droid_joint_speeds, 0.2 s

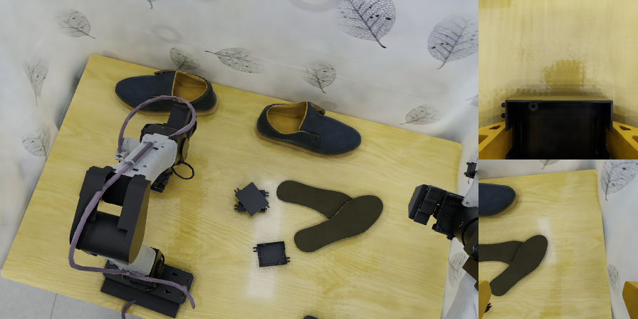R joints -13 76 98 -84 -6 -10, 274 -274 315, 48 0 -88, -1 -100 -1, 94. L joints 4 95 46 -43 -24 -92, 237 316 14, -6 41 -91, 99 10 -2, 64. Camera 29 23 1051, 27 9 -96, 32 -95 0

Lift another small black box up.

[-0.02, -0.05, -0.12, 0.05, -0.26, 0.04, 0.00, 0.00, -0.23, -0.01, 0.01, 0.00, 0.00, 0.75]
